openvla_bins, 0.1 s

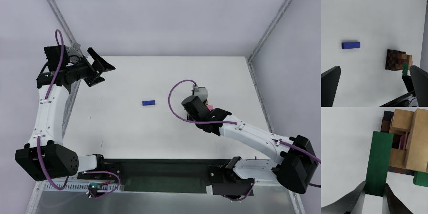R 161 32 809, 2 -30 95, 100 1 -2, 24. L -236 -149 715, 44 -40 80, 68 -43 -59, 92. Camera 852, -1 -48 -88

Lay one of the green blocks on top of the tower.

131 126 129 128 129 129 38 128 128 128 128 128 128 255
